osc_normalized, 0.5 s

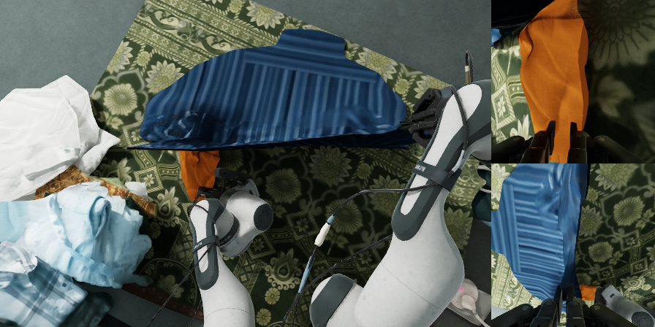R 601 -547 468, 13 36 -92, -99 15 -8, 9. L 547 -26 30, 33 53 -78, -20 -77 -61, 20. Camera 416 -213 1313, 16 3 -99, -10 -99 -5

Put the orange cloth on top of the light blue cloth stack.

[0.000, 0.000, 0.000, 0.000, 0.000, 0.000, 0.99, -0.326, 0.004, 0.430, -0.002, 0.001, 0.006, 1.00]
